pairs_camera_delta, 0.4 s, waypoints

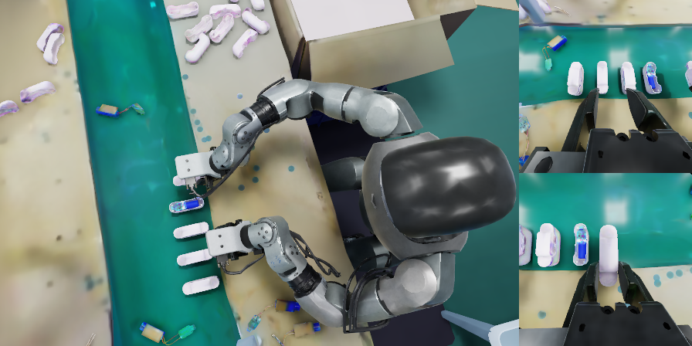R -149 9 817, -57 29 77, -20 -96 22, 25. L -102 161 757, -75 27 61, -19 -96 20, 39. Camera 864, 0 -22 -98

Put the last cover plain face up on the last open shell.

R: position x=+1 y=+7 z=-1 rotation rx=+0.0 ry=+0.2 rz=-1.1 grip=-25 | L: position x=+5 y=+5 z=-5 rotation rx=+1.0 ry=-0.8 rz=+0.0 grip=+1
